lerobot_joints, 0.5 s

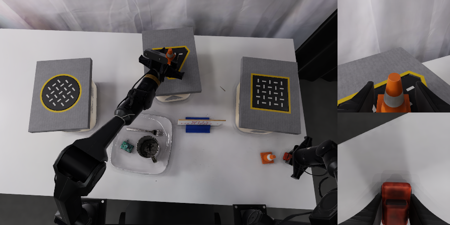R joints -45 104 -50 0 42 77, 226 -472 14, 1 0 -100, -90 43 -1, 29. L joints -31 121 -88 -17 -15 14, 561 20 201, 89 -37 -27, -39 -92 0, 47. Camera 148 3 859, 29 2 -96, 4 -100 -1
{"right_j1.pos": -44.5, "right_j2.pos": 103.7, "right_j3.pos": -50.0, "right_j4.pos": 0.5, "right_j5.pos": 42.2, "right_j6.pos": 77.3, "right_grip.pos": 30, "left_j1.pos": -30.9, "left_j2.pos": 120.6, "left_j3.pos": -87.8, "left_j4.pos": -17.3, "left_j5.pos": -14.7, "left_j6.pos": 14.1, "left_grip.pos": 47}

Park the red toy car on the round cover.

{"right_j1.pos": -44.7, "right_j2.pos": 100.4, "right_j3.pos": -51.3, "right_j4.pos": 0.4, "right_j5.pos": 46.7, "right_j6.pos": 77.2, "right_grip.pos": 0, "left_j1.pos": -31.1, "left_j2.pos": 116.2, "left_j3.pos": -81.2, "left_j4.pos": -16.1, "left_j5.pos": -16.9, "left_j6.pos": 12.6, "left_grip.pos": 47}
